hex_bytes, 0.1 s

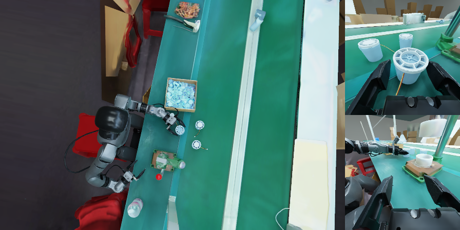R -192 1376 -20, 70 10 71, 71 0 -70, 66. L 54 1399 197, 75 19 -64, -65 -2 -76, 69. Camera 1432, 0 98 21, 100 0 0

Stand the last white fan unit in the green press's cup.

8008008008008008002C18057FC801800800800762
